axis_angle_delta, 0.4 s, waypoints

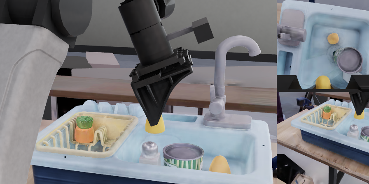R 407 -85 119, 5 -38 -93, -99 -15 1, 27. Camera -256 -242 356, 93 26 -28, 27 -96 0

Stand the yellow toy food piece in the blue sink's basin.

position: 0.8 -0.4 -3.5; rotation: 0.12 0.10 0.99 6.2; gripper: 0.0
